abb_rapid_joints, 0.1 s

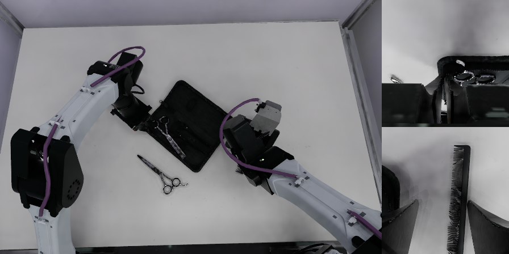R joints 33 98 52 -16 31 51, 335 -163 28, 62 -22 -75, -40 -92 -6, 64. L joints -18 134 107 -68 10 -64, 374 128 15, -14 -14 -98, 74 -67 -1, 2. Camera 152 0 761, 29 0 -96, -2 -100 0
T_ROB_R: MoveAbsJ [33.1,98.3,52.0,-16.3,31.4,50.7], vmax, fine, tool0;
T_ROB_R: g_MoveTo 63.8;
T_ROB_L: MoveAbsJ [-17.6,134.3,107.0,-68.3,10.3,-64.5], vmax, fine, tool0;
T_ROB_L: g_MoveTo 2.4;

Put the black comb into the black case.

T_ROB_R: MoveAbsJ [33.1,98.1,52.2,-17.1,31.4,50.9], vmax, fine, tool0;
T_ROB_R: g_MoveTo 65.0;
T_ROB_L: g_MoveTo 0.0;
